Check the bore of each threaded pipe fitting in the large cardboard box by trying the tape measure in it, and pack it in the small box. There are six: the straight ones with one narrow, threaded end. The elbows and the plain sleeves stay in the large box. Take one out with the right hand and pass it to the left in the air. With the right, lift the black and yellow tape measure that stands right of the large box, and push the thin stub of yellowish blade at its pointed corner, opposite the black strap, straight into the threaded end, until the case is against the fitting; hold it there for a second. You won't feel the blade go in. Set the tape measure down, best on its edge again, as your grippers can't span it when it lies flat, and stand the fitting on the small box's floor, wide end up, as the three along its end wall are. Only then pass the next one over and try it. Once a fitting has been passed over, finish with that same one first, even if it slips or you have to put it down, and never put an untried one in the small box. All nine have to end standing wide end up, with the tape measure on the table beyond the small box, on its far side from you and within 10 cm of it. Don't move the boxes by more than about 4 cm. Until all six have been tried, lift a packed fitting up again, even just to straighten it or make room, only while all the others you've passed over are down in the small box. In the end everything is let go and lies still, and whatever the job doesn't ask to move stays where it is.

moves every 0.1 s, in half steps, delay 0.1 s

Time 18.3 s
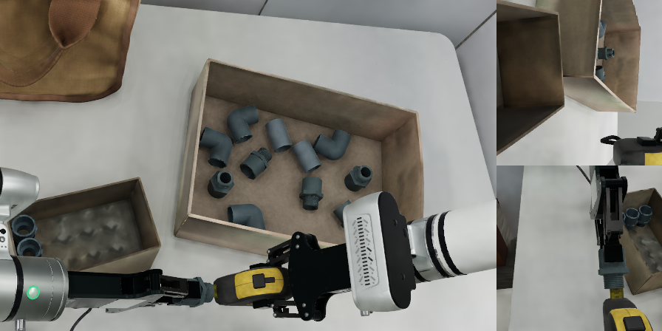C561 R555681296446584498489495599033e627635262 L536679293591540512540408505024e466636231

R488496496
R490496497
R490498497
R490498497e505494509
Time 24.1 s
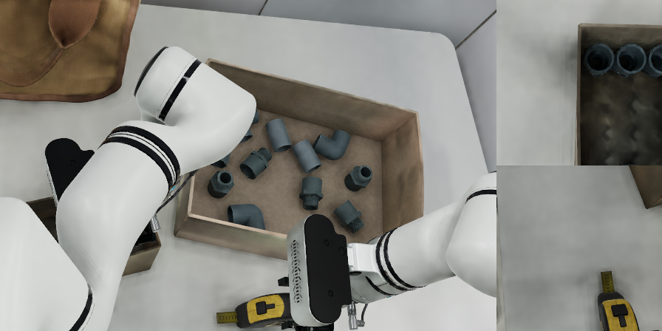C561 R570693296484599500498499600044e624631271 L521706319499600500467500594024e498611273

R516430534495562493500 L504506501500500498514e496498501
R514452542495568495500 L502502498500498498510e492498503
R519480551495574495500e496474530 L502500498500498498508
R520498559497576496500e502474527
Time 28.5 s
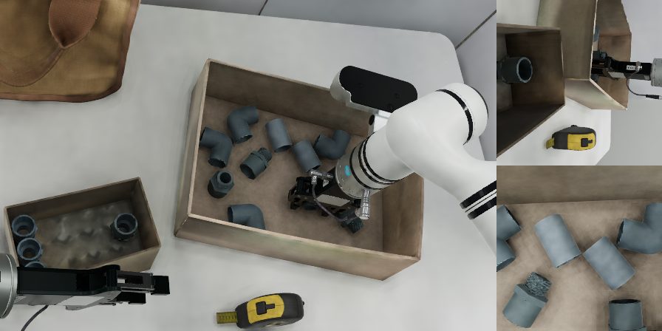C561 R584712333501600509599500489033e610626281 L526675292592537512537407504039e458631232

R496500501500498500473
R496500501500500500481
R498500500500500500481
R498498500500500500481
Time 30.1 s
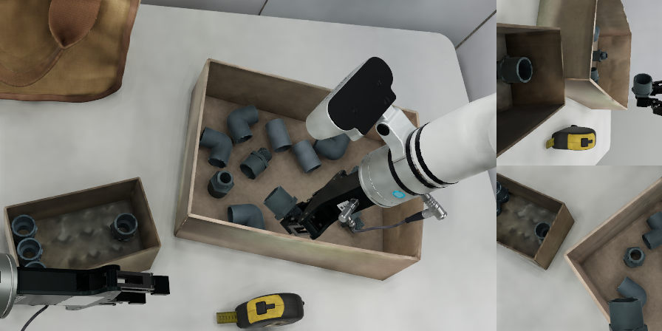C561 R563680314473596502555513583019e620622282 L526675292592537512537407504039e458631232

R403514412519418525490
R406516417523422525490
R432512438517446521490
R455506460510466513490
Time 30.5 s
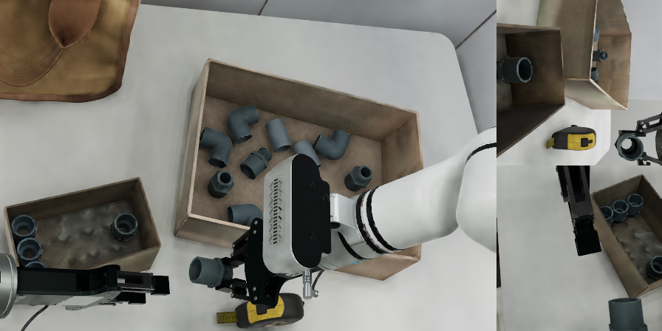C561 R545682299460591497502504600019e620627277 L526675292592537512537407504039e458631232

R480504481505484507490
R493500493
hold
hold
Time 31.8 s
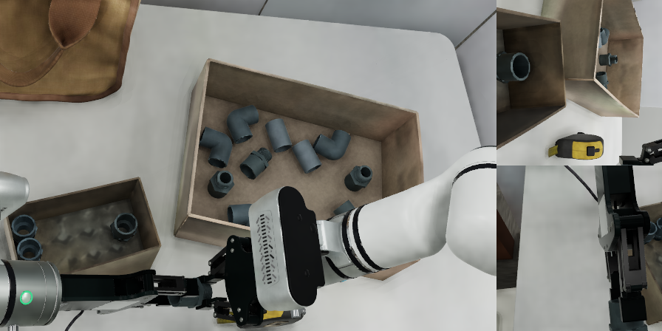C561 R540683294454589494487500599019e620629275 L534678293589543516543410506039e462634228

L506504503500500500462
L502502502500500502462
L500500502500500502475
L500500502500500500476
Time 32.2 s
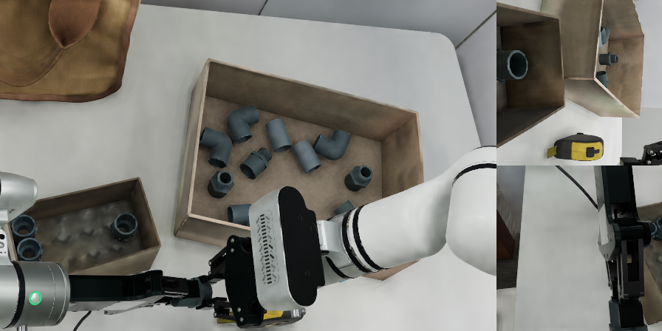C561 R540683294454589495487500599019e620629275 L535679293589543516543410506025e463635228

L500500500500500500476
L500500500500500500476
R498500500500500500519
R498500500500500500519
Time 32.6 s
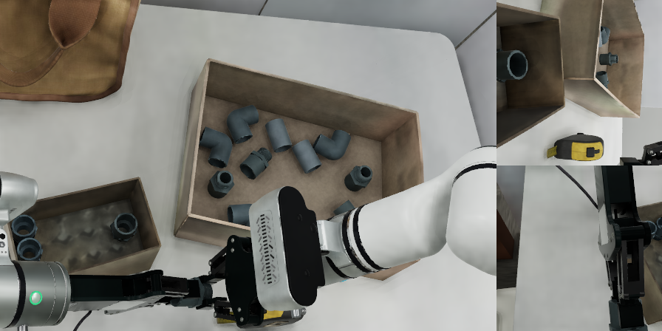C561 R540683294454589495487499599020e620629275 L535679293589543516543410506025e463635228

R500500500500500500516
hold
hold
hold
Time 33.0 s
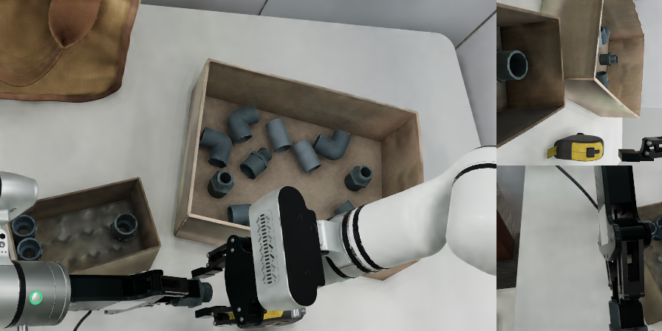C561 R540683294454589495487499599037e620629275 L535679293589543516543410506025e463635228

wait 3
R508496501
R518494502
R544494506500502498500
R563494511
R587510512501502492515
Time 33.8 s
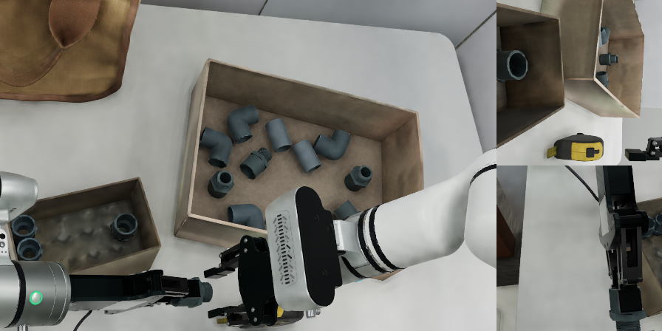C561 R543682294454589494487500599037e622629275 L535679293589543516543410506025e463635228

R604526510502500486515 Le490494503
R610536509500502484510 Le488494502
R608538508502502486500 L496500503
R582530507501502490500
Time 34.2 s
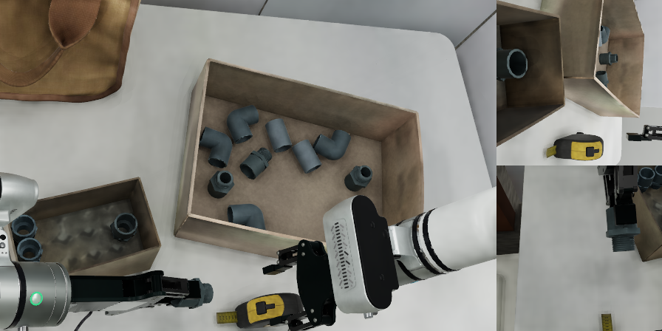C561 R561686295461592495486500599051e633627270 L535679293589543516542410507025e461634228

R556520506501502494500
R525508505
R512502504
R501498504
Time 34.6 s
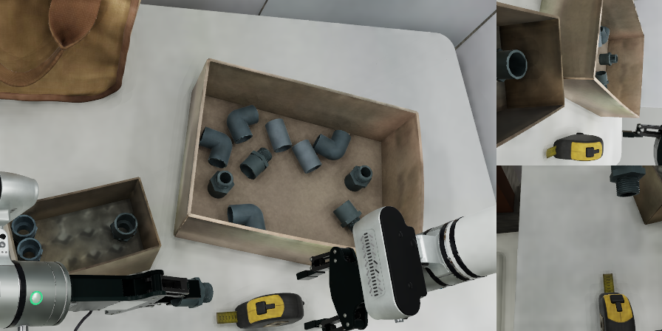C561 R573690296466594495486500599052e640626266 L535679293589543516543410506025e461634228

R501498504
hold
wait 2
R496512499
R492524499
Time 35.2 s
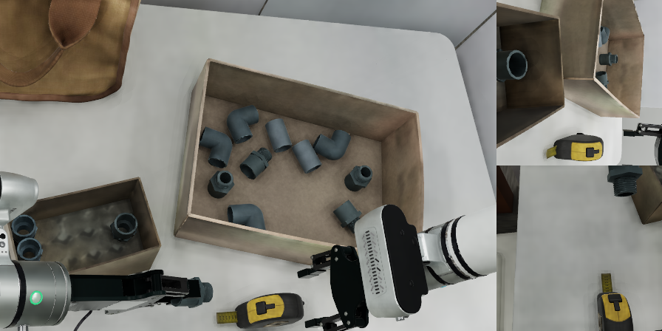C561 R573690297465594496487499599052e639627266 L535679293589543516543410506025e461634228

R483548494
R475564493
R473564492
R475556495
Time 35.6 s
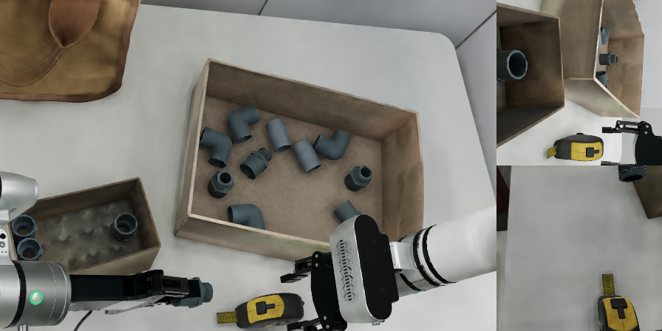C561 R571699297466594496487499599052e637629264 L535679293589543516543410506025e461634228

R483538494
R489522494
R493510495498500500460
R497504496498500498460
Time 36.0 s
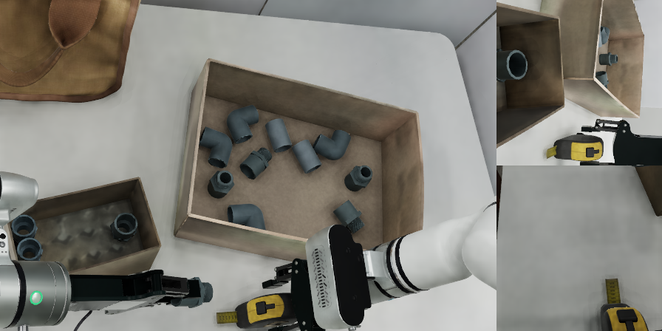C561 R568707296465594496487499599046e634632263 L535679293589543516543410506025e461634228

R497502496500500498460
R498502498500498500468
R498502498500498500468
R498500498500500500468
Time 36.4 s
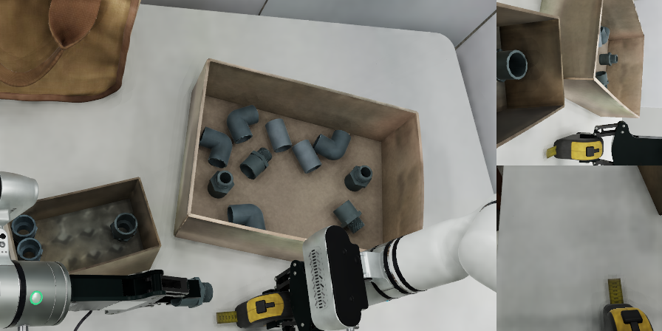C561 R568707296466594496487500599032e633632263 L535679293589543516543410506025e461634228

R496490499
R496480499500500502490
R492458501498496514490
R489442507497496524490
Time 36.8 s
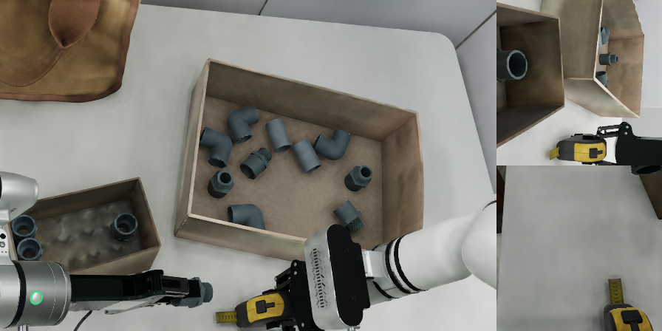C561 R567706295466594495487500599032e633632263 L535679293589543516543410506025e461634228

R485436508495496534490
R481436508492496541490
R479440505491498539490
R475440505493496535490
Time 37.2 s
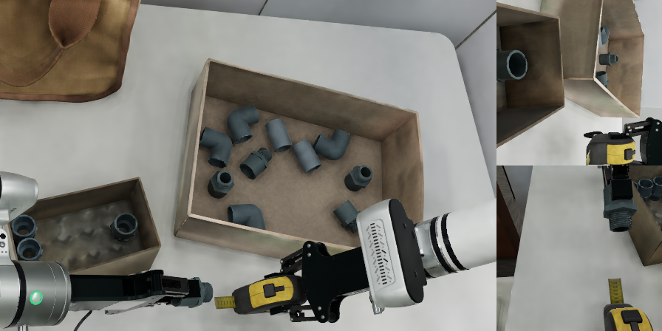C561 R563692298442581490483499599032e639630262 L535679293589543516543410506025e461634228

R478454499495496524490
R484470498496500514490
R490484497499498506490e492506499
R496494499
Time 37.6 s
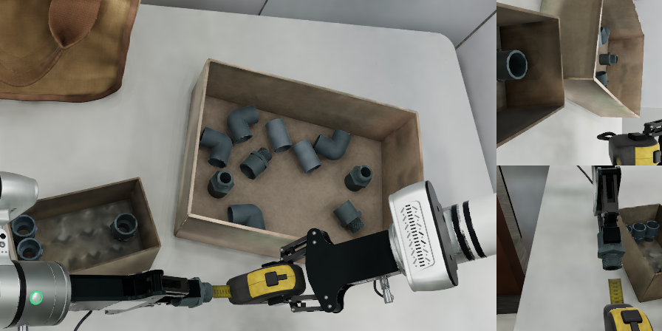C561 R560684298431572488481499598032e639629261 L535679293589543516543410506025e461634228

R497500496
R496498499
R496496499
R496496499
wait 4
R496496497502502500490
R493492495
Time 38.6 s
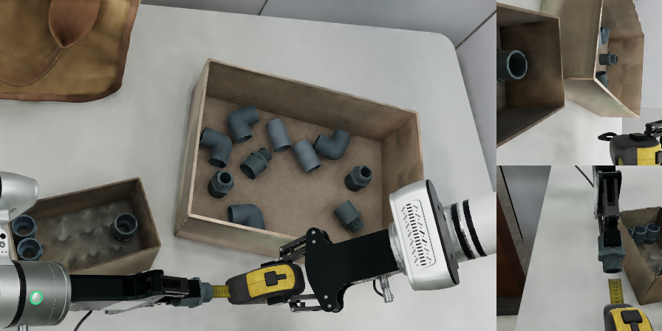C561 R559683298431571487481499598032e639630261 L535679293589543516543410506025e461634228

R495494495502504498490
R492496497
R490498497
R490500497
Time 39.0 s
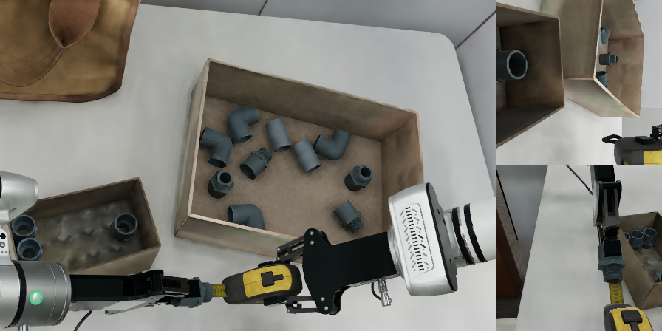C561 R557681297431572490483498599032e639631260 L535679293589543516543410506025e461634228

R488498496
R488498496
R488498496
R488498498
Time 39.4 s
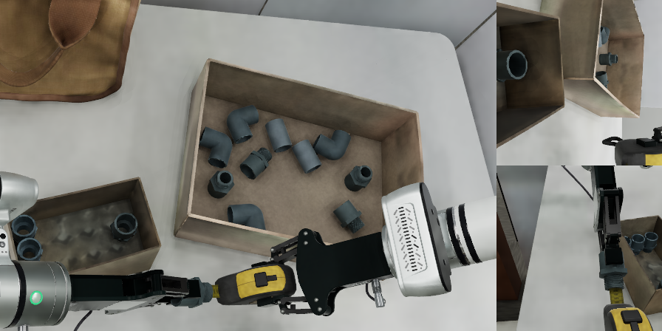C561 R555680297431572489483498599032e638631261 L535679293589543516543410506025e461634228

R486496498
R488498496
R490498497
R490500497
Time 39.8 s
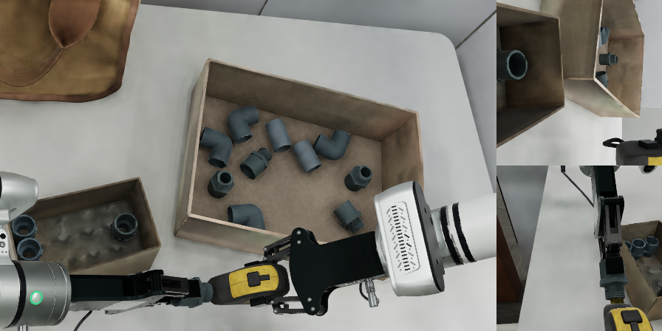C561 R553679296431572490483498599032e637631261 L535679293589543516543410506025e461634228

R490498497
R492500497
R490498497
R488496496
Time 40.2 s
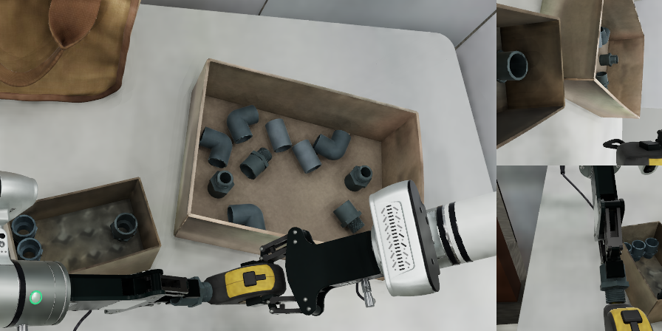C561 R552679296432572490484498599032e636631262 L535679293589543516543410506025e461634228

R500500500
R500500500500500500490
hold
hold
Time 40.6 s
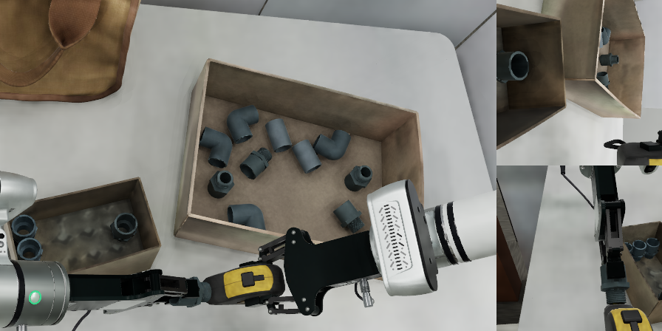C561 R552679296432572490483499599032e636631262 L535679293589543516543410506025e461634228

hold
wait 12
R504502501
R510504501
R528520504500498498490
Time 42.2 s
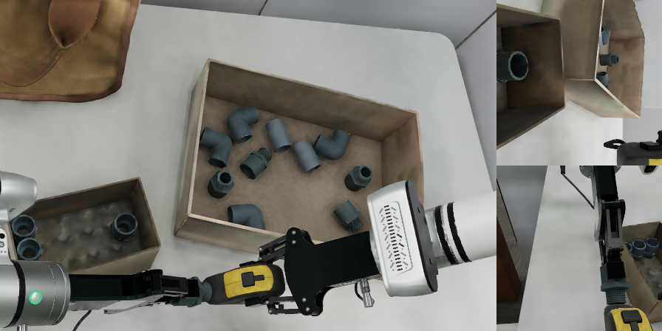C561 R552679296432572490483498599032e637631262 L535679293589543516543410506024e461634228

R548534506
R560560504501502478490 L491504507499500508490
R559576500503506462490 L487504510498498514490
R549586495508504453490 L473504523494496529490
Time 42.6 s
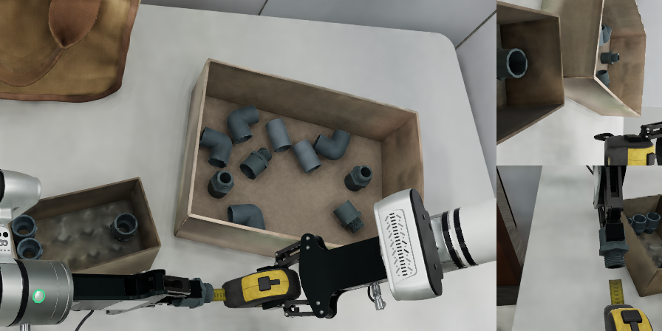C561 R560688297438578490484499599032e638631261 L535679293588545515544411507024e460633229

R543588496509506449490 L460506529488496543490
R527570498507502465490 L450502542491496553490
R516552500505500478490 L445502545488496559490
R512534502502502488490 L445502545490496559490
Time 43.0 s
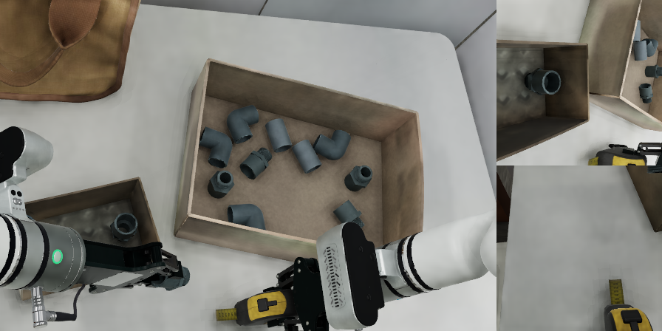C561 R567703295462593496486499599032e635632262 L529680298570571512568429519024e455627239

R504520499 L445502547490496559490
R504510501 L447506545490496559490
R506506499 L449506550492496559490
R508504501 L453506546493494555490
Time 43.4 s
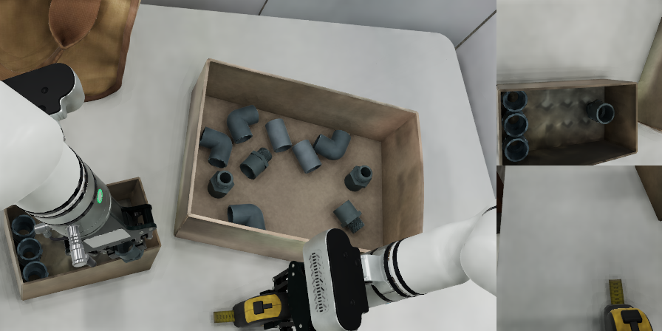C561 R567706296465594497487499599032e633633262 L518682306534594506590466528024e458615260

R508504501 L460504545491494551490
R506502499 L474502531493496537490
R504502501 L487498522497498526490
L492500511498498512490
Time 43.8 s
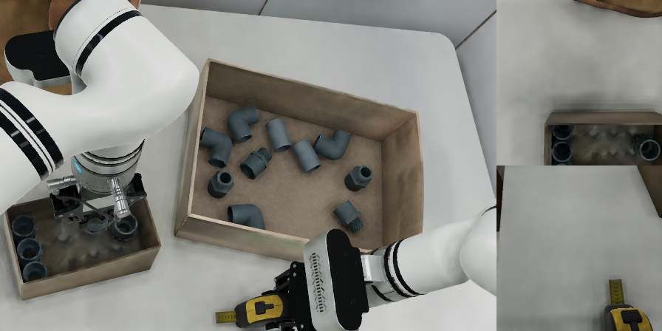C561 R567707296466594497487499599032e633633262 L510683313503600500594497533024e471605273

L499498506
hold
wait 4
R500500500500500500515 L498514502
R500500500500500500515 L500526502
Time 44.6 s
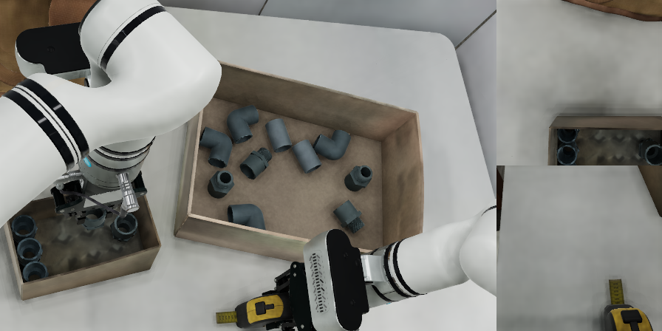C561 R568707295466594497487499599032e633633262 L509684314500600500594500534024e475604275

R500498500500500500513 L500552498
R502498500 L502572498
R508478501 L503580496
R516458502 L504574497
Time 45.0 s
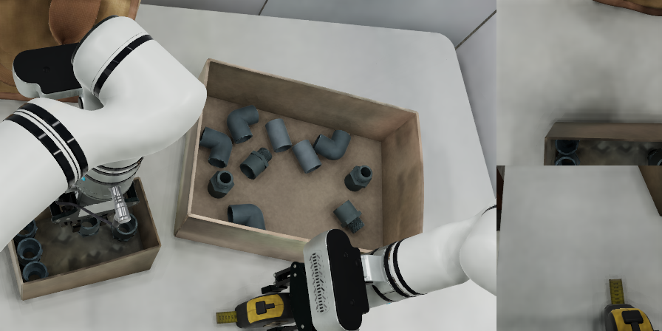C561 R568706295466594496487499599045e634632262 L509694314500600500594500534024e476608273

R525430507498506498500 L504560497
R533412510497514494500 L504550497
R536408521496526487495 L504532499
R536414529492536483494 L502522498
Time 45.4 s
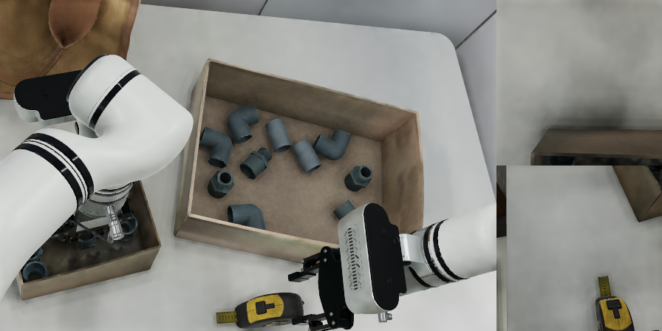C561 R572691297468595497496502600045e636628266 L509706314500600500594500534024e480613272

R546442549493546479500 L500510500500500500514
R558468562493554475500 L500504500500500500510
R573492574494564473500 L502500500500502500508
R576502583498566473500
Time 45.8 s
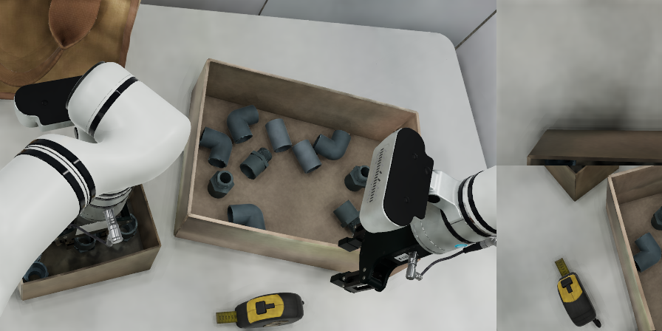C561 R582682307482598500534506594040e633622277 L509708314500600500594500534033e481613271

R576506581499566476500 L500490500
R570504578501562478500 L500478500
R551502557502544482500 L500444502
R531500540504528488500 L497416504
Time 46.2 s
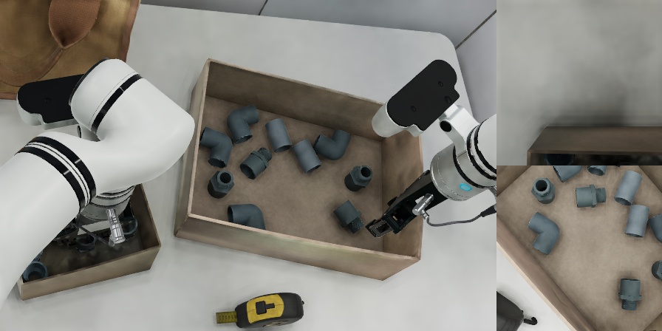C561 R597683322500600503572498569040e630617283 L510704313500600499594500533033e479612271

R514500518503514496500 L500406500503500492500
R505500507 L501410494506502485500
L505438480509504467506
L510464471510506455506
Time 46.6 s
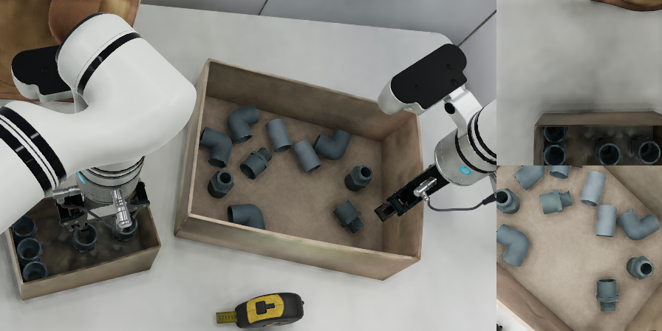C561 R600683326504600504578495562040e628616284 L513686312510599503595489531034e470609270

L509484461511504449500
Re507488505 L516486460512504443500
Re509488505 L516488458512504443500
L518486460512502443500
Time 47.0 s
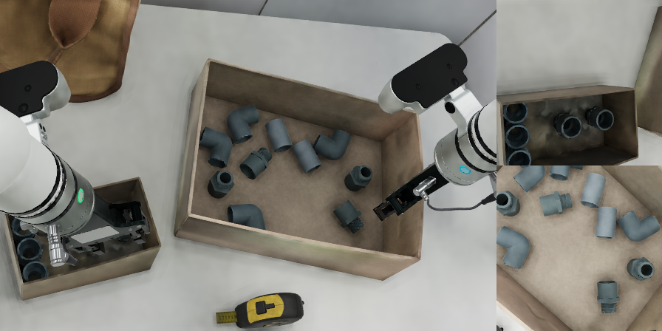C561 R600683326503600504578495562040e629615284 L518681305547588510585452522039e454618252

L522484459514502443500e498556393
L524486459512502443500e519554406
L528486457512502443500
L528482459511502445500
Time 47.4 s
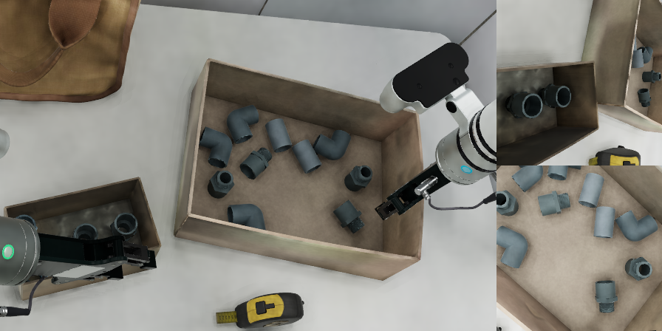C561 R600683326503600504578495562040e630615285 L522678298578561516560421510039e453627233

L522486471508502459500
L517488482504500472500
L509492493502500486500
L503498496
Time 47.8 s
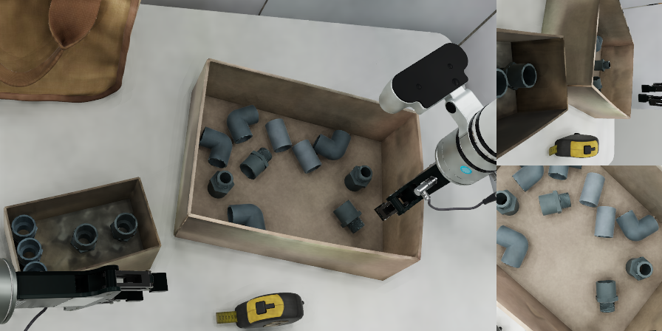C561 R600683326503600504578495562040e630614285 L525675293591539517538408505039e457632228

hold
hold
hold
R500516500
R500530500
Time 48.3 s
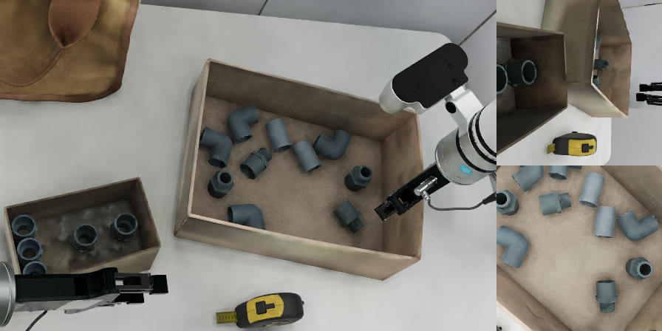C561 R600683326503600504578495562040e630615284 L525675292591538517537407505039e458632227

R502564498
R502588500
R502598498
R500596498
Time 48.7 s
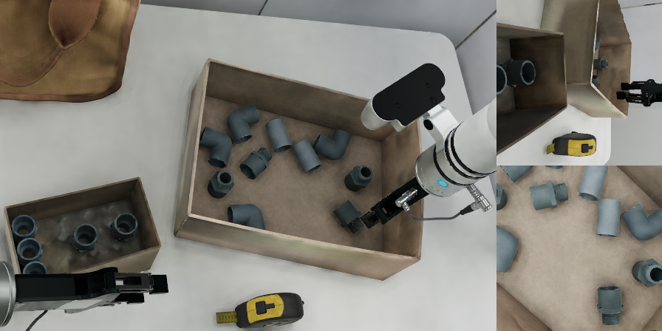C561 R601697327504600504578494562040e629619282 L525675292591537517537407505039e458632227

R500578498
R498560498
R498536500
R499522496
